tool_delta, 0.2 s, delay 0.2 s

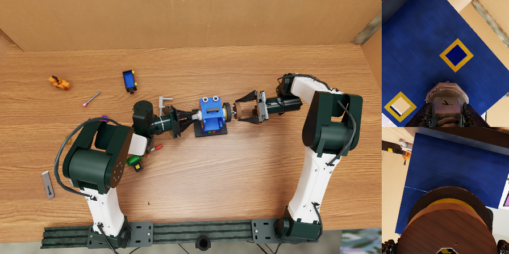R 179 694 336, -96 27 -4, 10 24 -97, 60. L 12 697 313, 93 18 33, -12 -69 72, 18. Camera 785, 1 93 37, 100 -1 0

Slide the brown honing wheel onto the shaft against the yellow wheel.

R502506504499499501459 L499499504500500500489
